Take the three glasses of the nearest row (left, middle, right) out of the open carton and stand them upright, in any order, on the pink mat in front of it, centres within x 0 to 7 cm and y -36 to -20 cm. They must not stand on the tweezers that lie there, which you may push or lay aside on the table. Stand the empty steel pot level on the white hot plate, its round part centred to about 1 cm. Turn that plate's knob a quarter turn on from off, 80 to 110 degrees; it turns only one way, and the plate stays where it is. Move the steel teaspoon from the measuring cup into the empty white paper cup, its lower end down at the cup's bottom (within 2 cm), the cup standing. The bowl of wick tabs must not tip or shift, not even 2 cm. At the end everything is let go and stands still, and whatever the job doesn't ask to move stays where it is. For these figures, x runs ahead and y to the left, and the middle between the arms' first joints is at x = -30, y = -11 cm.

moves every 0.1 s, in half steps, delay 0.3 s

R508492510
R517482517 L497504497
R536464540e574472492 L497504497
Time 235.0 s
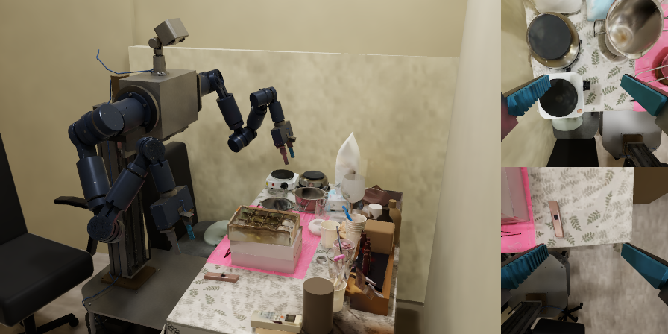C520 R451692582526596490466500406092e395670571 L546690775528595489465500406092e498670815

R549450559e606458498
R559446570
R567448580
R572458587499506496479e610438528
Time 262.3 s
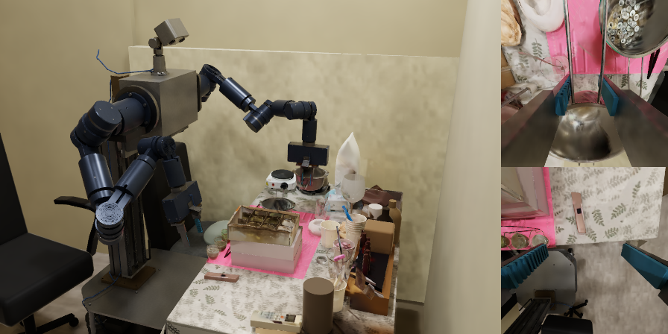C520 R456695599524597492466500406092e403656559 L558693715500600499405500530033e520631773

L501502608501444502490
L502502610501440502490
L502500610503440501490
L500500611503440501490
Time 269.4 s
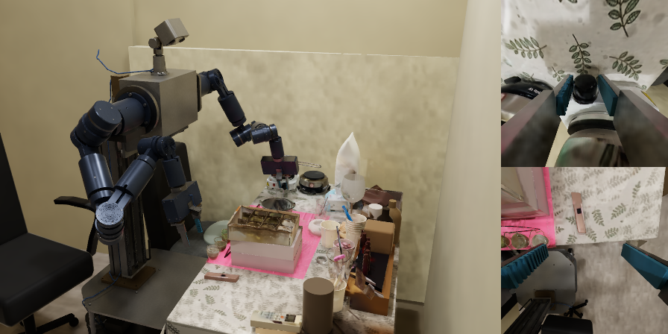C520 R456695599524597492466500406092e403656559 L540724773526594523407519530032e501667820

L499502503486500456490e403548537
L499502503487500458490
L498502501488500460490
L498502501488500460490e419518534
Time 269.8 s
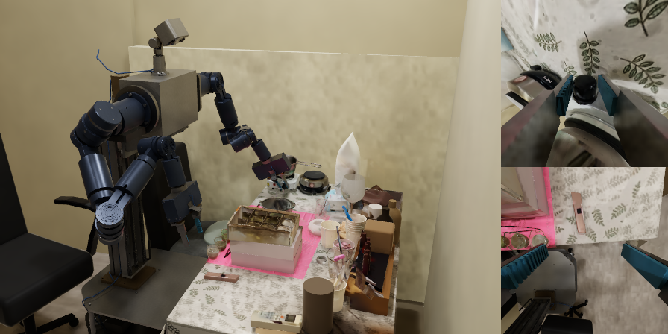C520 R456695599524597492466500406092e403656559 L541724774556582514419551527031e487673830

L500500500489502464490e414518527
L499502503491502469490
L498502501490500474490
L498500501492500477490e445508507
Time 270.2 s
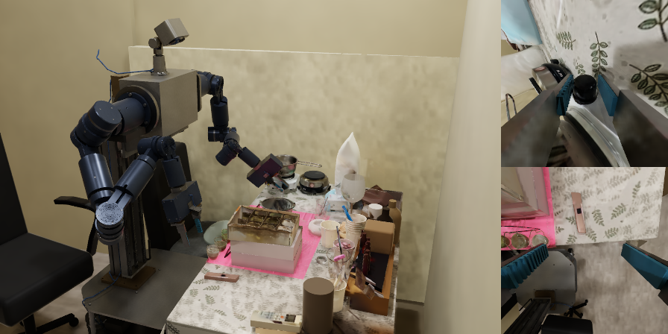C520 R456695599524597492466500406092e403656559 L541723773578563506437575521031e473677836

L498500501496500489514e444512499
L498500501501500497512
hold
Le487502498
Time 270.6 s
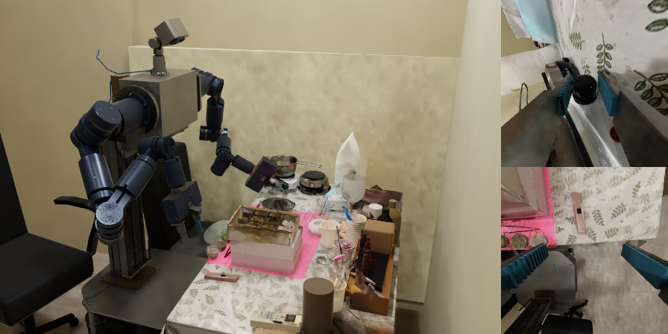C520 R456695599524597492466500406092e403656559 L541723774586550503450585517039e463678839

Le487502498
hold
hold
hold
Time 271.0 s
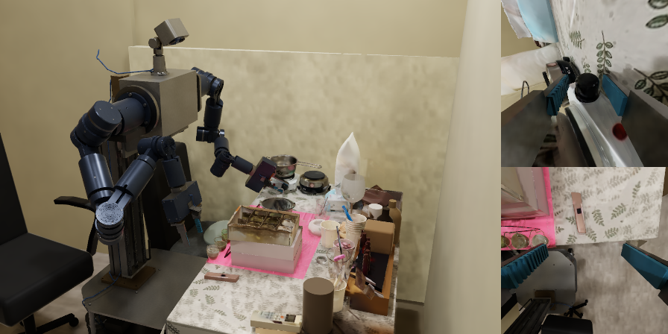C520 R456695599524597492466500406092e403656559 L541723774586550504450585517044e460679838

L487492500
L474484499
L464472496499498509500e445512484
L461462491498496518500e435518466
L482454479494486547500
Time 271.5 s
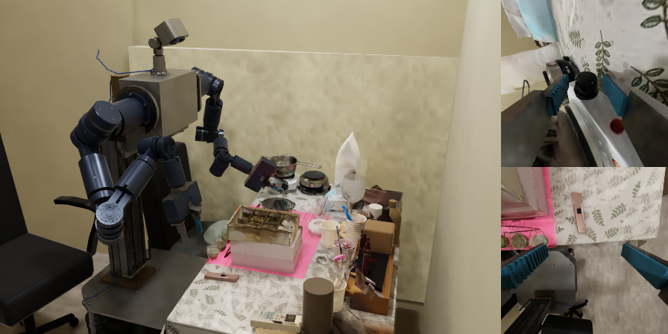C520 R456695599524597492466500406092e403656559 L539722774587550504450585518044e457680836

L505448466492480573500
L515438454487476581500
L515434448488476583500
L520436444488478585500
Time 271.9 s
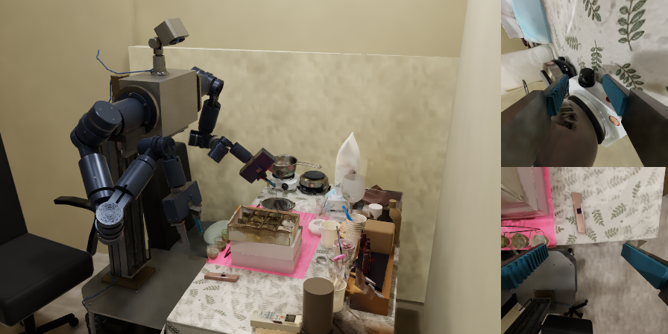C520 R456695599524597492466500406092e403656559 L534713771564576510424564511044e459682817

L523440441488478585500
L541444415483476540500
L555450387480474497500e525430410
L568466384483476483495
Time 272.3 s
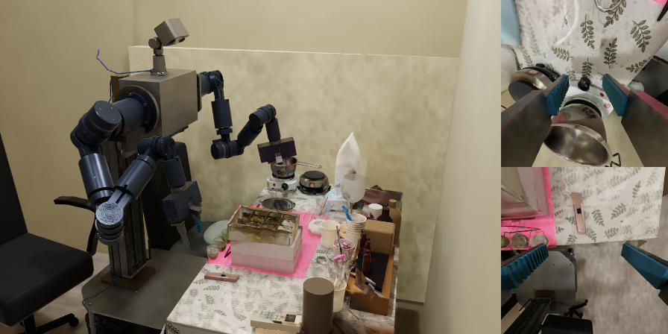C520 R456695599524597492466500406092e403656559 L538702762505599511400506492043e485673779

L572474380483474483495
L572476376483474483500
L572476376483476483500e529454479
L571476379482476481495e535456491
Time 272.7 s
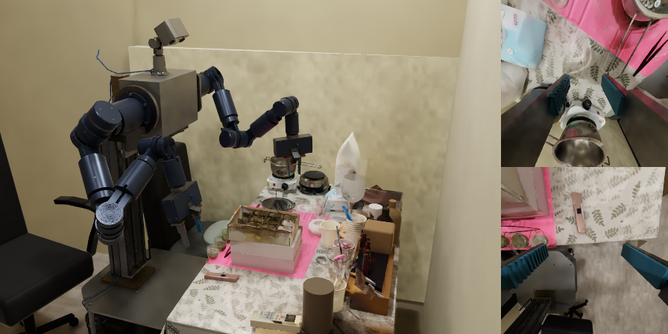C520 R456695599524597492466500406092e403656559 L552694737510599499405509472040e494658760

L571478385485476482495
L561506410488482485500
L551530430490488491500
L531540463495494498500e525488516
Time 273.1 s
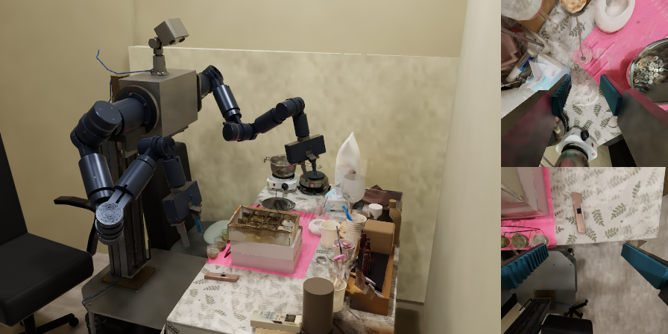C520 R456695599524597492466500406092e403656559 L567690712524597491414517452037e498648755

L517532483e526500525
L508522497
L502508499
hold
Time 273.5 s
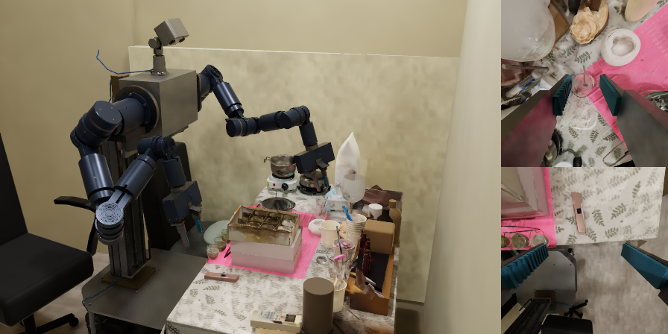C520 R456695599524597492466500406092e403656559 L574696702529595488418518446036e502643755

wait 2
L502514495497502499500
L509526495497502497500
L513536495497500497500
L514542493
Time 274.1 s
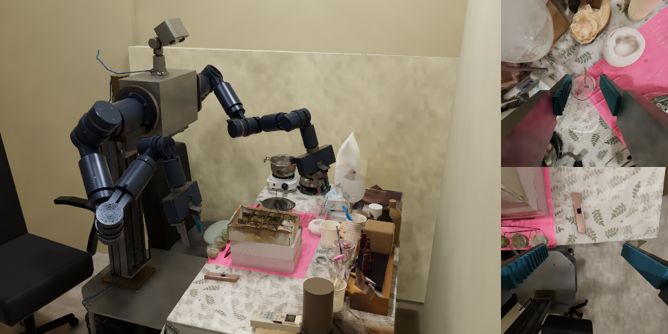C520 R456695599524597492466500406092e403656559 L575697702529595487418518446036e503644756

L511536494e515504518
L509528495e516502520
L506518500499502498464
L502506499497500499464
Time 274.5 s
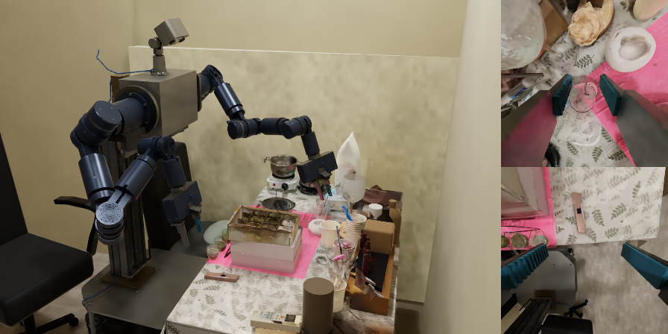C520 R456695599524597492466500406092e403656559 L577706700530594486418518446036e504645758

L500502500498500501481
hold
hold
hold
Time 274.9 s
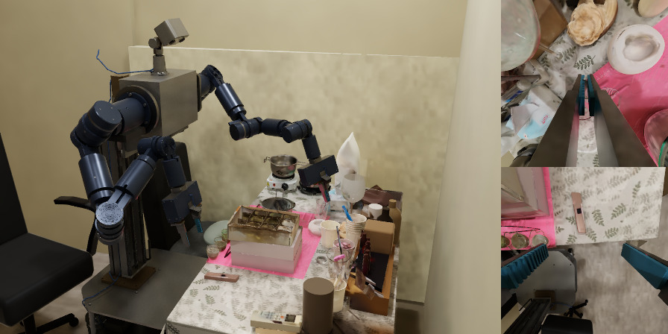C520 R456695599524597492466500406092e403656559 L579707700531594485418519446004e505645760

hold
L501490496
L500480494
L500466494
L501458496
L501436497
L500418500e525466504
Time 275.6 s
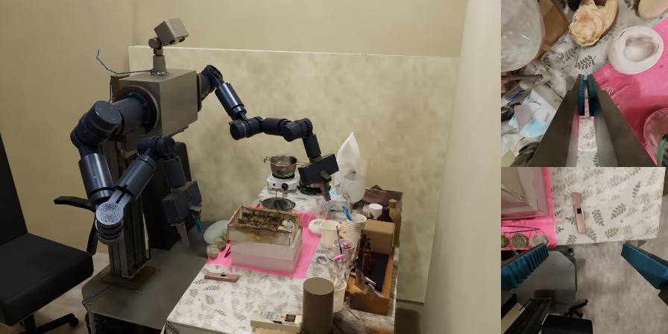C520 R456695599524597492466500406092e403656559 L579705700531594485418518446004e506644759

L499418492497500499497e524470508
L497428486494500496497
L489456447471502489497
L483482412451504484497
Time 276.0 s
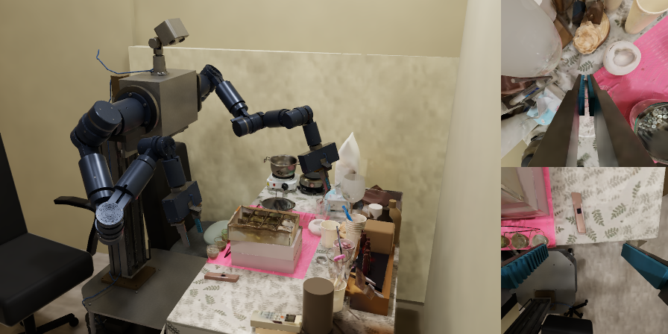C520 R456695599524597492466500406092e403656559 L578689699530594484417518447004e507641759

L478500397444506482497
L477496389441506479497e451592535
L476498392442504481497e452582537
L478500397446506481497
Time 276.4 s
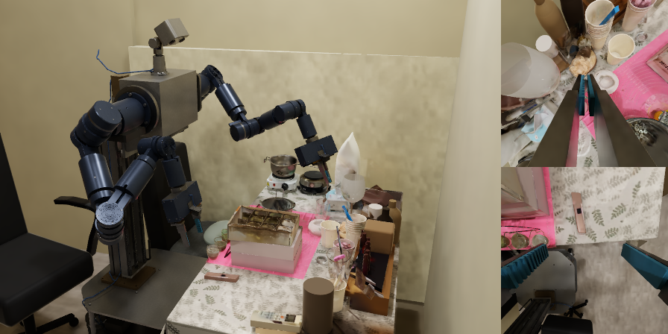C520 R456695599524597492466500406092e403656559 L576682685539584461418512445004e504648761

L485502429461504486497
L488500455476502492497
L494500479488502496497
L496502495e505502509
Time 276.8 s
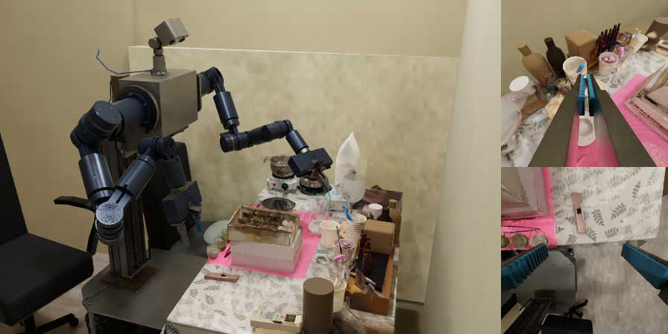C520 R456695599524597492466500406092e403656559 L572680662548552429417501445004e494663767

Le509498507
hold
hold
hold
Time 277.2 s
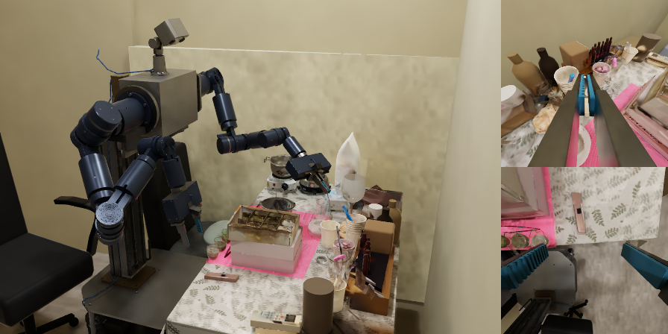C520 R456695599524597492466500406092e403656559 L571680659548548426416500445004e491666767

L502512499
L503524497
L502546495
L504566494
L504570494
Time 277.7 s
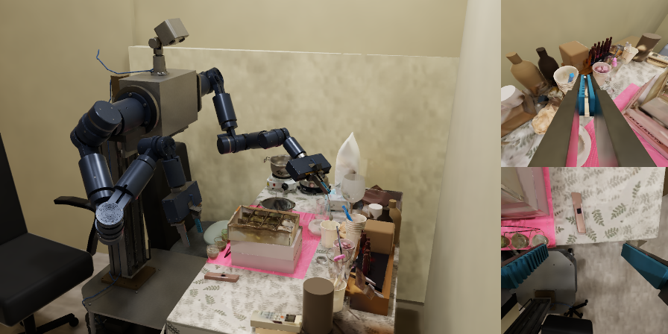C520 R456695599524597492466500406092e403656559 L572682659548547426416500446004e491666768

L504568494e504500505
L502550495e508498505
L501532497
L502522499
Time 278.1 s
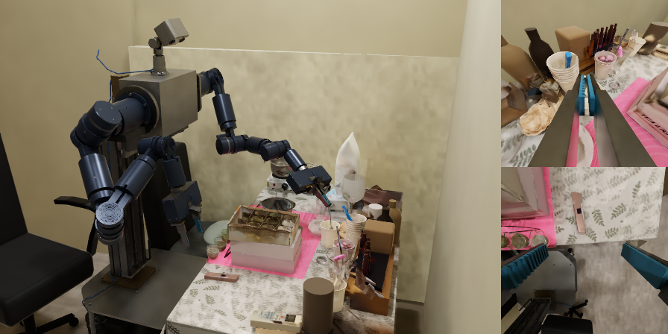C520 R456695599524597492466500406092e403656559 L572696657548547426416499445004e490667768

L500518500
L500510500502498499525
L502504499502498499525
L499500498500500500513e511496507
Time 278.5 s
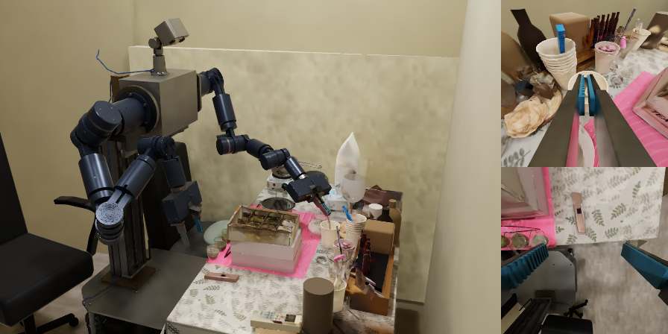C520 R456695599524597492466500406092e403656559 L573702657548547426416500446004e491667769

Le512498509
hold
hold
hold
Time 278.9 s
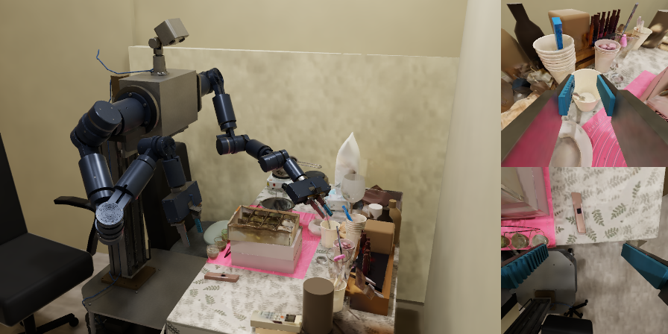C520 R456695599524597492466500406092e403656559 L572703657548548427417499445029e491667769

hold
L495492508500500500508
L488484519500500500508
L478472533500500500519
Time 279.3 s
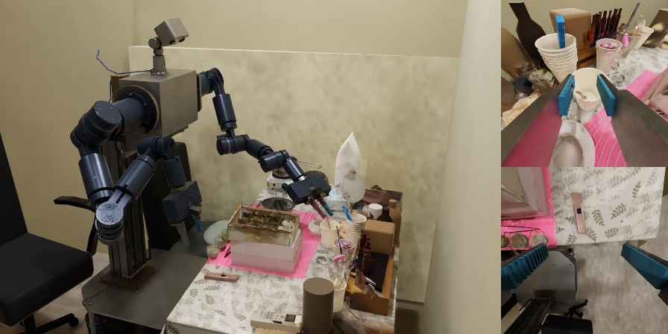C520 R456695599524597492466500406092e403656559 L572703657548548427417500445029e491668770

L471466544501500502516
L466454553501500502521
L462446559500500500517
L460446559500500500521
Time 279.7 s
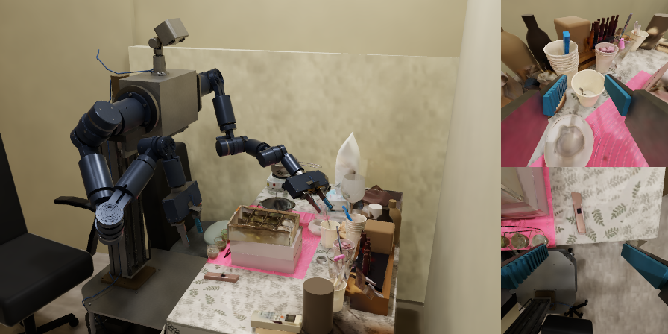C520 R456695599524597492466500406092e403656559 L569696663548548427417500445053e489671775

L460446559501500502516
L471460544501500502511
L482476528502500499506
L490490512
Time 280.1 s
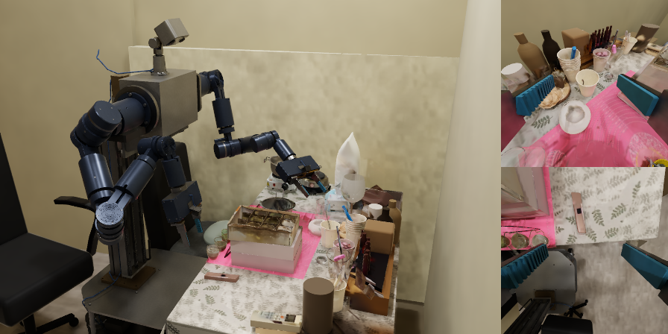C520 R456695599524597492466500406092e403656559 L561684676548548427417500445086e487676783

L496498501
hold
hold
hold
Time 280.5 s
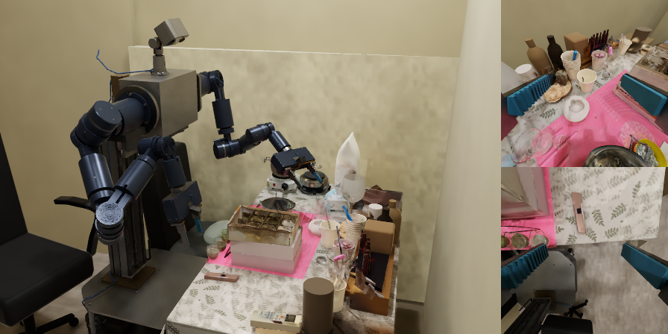C520 R456695599524597492466500406092e403656559 L558680679548548427417500445092e486677786

hold
hold
hold
hold
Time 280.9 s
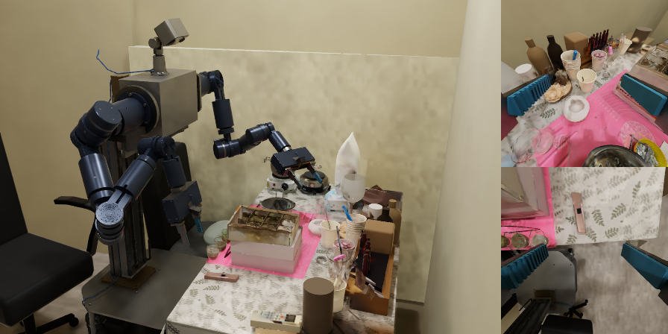C520 R456695599524597492466500406092e403656559 L558680679548548427417500445092e486677786

hold
hold
hold
hold
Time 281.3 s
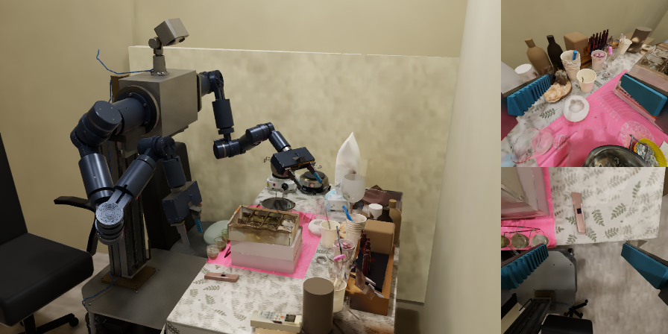C520 R456695599524597492466500406092e403656559 L558680679548548427417500445092e486677786

hold
hold
hold
hold
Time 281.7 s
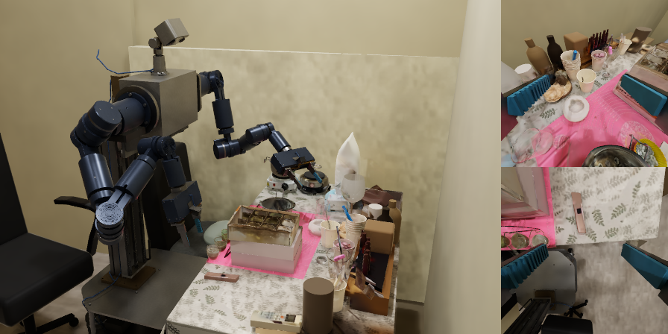C520 R456695599524597492466500406092e403656559 L558680679548548427417500445092e486677786

done
